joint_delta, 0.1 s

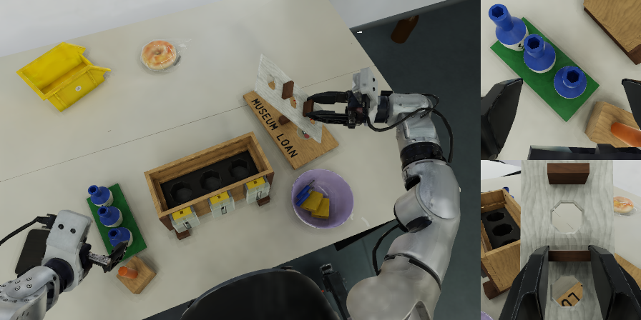R joints -55 -65 40 57 69 -11 85, 360 -239 185, 49 85 -18, 87 -49 1, 32. L joints -32 108 -39 -25 -88 27 -14, 272 208 107, 52 -40 -76, -60 -80 0, 81. Camera 82 8 688, 40 -14 -91, -34 -94 0

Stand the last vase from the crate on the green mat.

R500500500500500500500468 L494458526552530516465501
